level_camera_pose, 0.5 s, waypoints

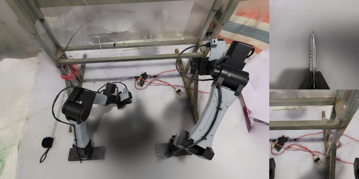R 287 488 436, -3 57 82, 100 0 4, 98. L -49 914 460, 77 62 17, 22 0 -97, 7. Camera 927, -1 85 52, 100 2 0
R572622359497557582600500504098 L488728365577562517522500403007

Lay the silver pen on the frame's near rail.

R572622359496557582600500504098 L488681366570563533543500410000
